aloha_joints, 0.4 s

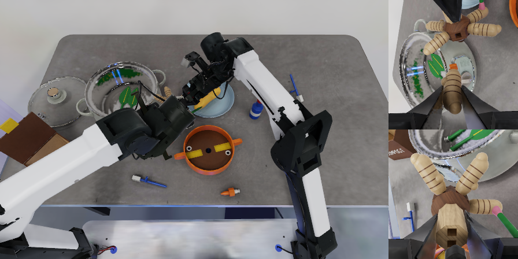R joints 29 133 133 -70 -43 -20, 396 37 171, -13 70 -70, 78 -37 -51, 26. L joints -52 87 84 -61 -40 23, 300 105 234, 68 13 -72, -65 -34 -68, 19. Camera -3 3 739, 47 0 -88, -2 -100 0
[-0.916, 1.520, 1.469, -1.073, -0.705, 0.402, 0.22, 0.504, 2.316, 2.327, -1.230, -0.747, -0.345, 0.29]

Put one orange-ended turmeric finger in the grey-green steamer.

[-0.931, 1.527, 1.510, -1.148, -0.739, 0.366, 0.00, 0.505, 2.314, 2.327, -1.233, -0.750, -0.345, 0.00]
